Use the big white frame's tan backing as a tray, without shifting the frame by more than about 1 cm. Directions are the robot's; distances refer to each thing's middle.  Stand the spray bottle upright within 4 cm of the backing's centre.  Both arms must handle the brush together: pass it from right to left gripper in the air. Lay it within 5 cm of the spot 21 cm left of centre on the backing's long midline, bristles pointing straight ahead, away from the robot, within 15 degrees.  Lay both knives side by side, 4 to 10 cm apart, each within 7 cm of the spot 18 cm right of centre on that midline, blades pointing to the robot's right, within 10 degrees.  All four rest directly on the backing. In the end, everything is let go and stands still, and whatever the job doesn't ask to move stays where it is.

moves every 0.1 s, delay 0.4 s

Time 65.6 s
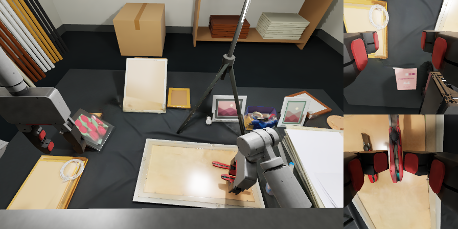C549 R579722333502600504469505405003e589629260 L393646335498600496600502499106e365581301 E500548

R500508500
hold
hold
hold
hold
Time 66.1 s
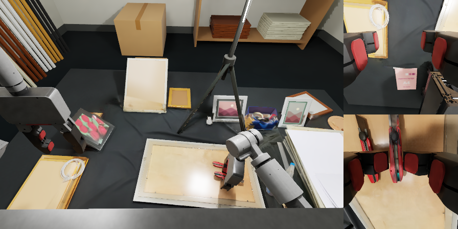C549 R576732337502600505468506406003e591627265 L393646335498600496600502499106e365581301 E500548

R500499500500500500540
R500497500500500500540
R500495500500500500540
R499493500500500500540e511499505
R499488500500500500540e513498506
R501484500500500500526
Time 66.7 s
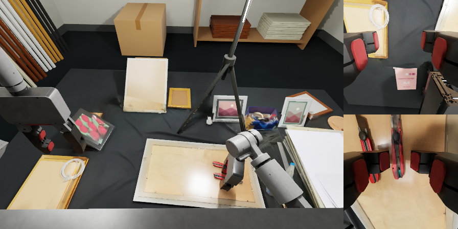C549 R576732338502600506468506406046e592627265 L393646335498600496600502499106e365581301 E500548

R505477495500500500509
R510471490
R523479477502493499500e523509480
R535488466504486497500e535514461
R538494464505480495500
